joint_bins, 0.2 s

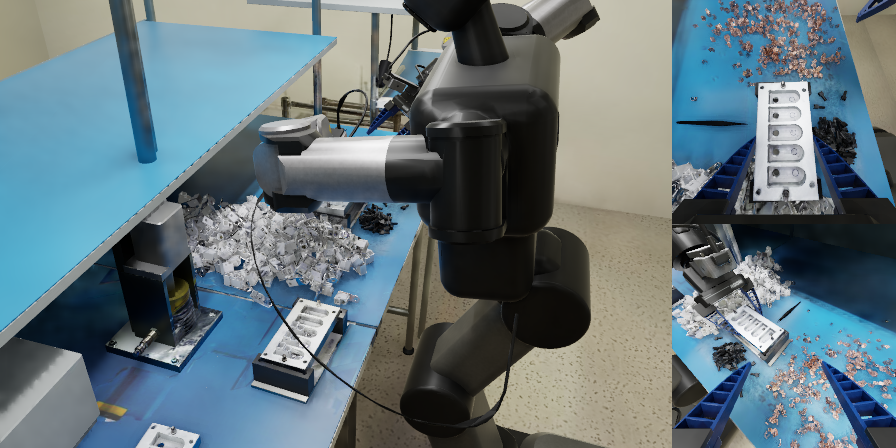R joints 77 -77 -45 -114 24 -37 -5, 259 -414 139, 62 44 -65, 58 -82 -1, 101. L joints -88 14 -83 -72 -83 -41 -68, 317 -245 60, -8 -61 -79, -100 6 6, 79. Camera -49 917 755, 26 -81 -54, -95 -30 0

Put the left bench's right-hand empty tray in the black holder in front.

128 128 128 128 128 128 128 253 127 130 124 121 119 134 119 95
